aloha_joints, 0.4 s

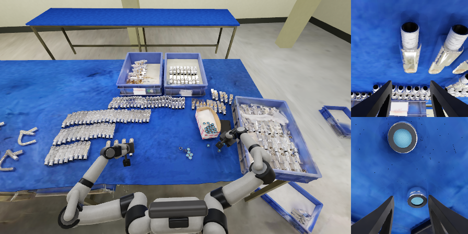R joints 42 138 43 -93 17 -31 -59, 470 -393 21, 3 -7 -100, 81 59 -2, 41. L joints 39 96 65 -132 -39 -48 -49, 430 308 79, 54 6 -84, -11 99 -1, 45. Camera -69 18 1013, 63 -3 -77, -4 -100 2
[0.679, 1.684, 1.139, -2.296, -0.677, -0.836, -0.862, 0.50, 0.731, 2.403, 0.752, -1.618, 0.292, -0.537, -1.037, 0.46]

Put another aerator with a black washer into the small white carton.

[0.679, 1.684, 1.139, -2.296, -0.677, -0.836, -0.862, 0.51, 0.736, 2.445, 0.724, -1.612, 0.292, -0.525, -0.969, 0.48]
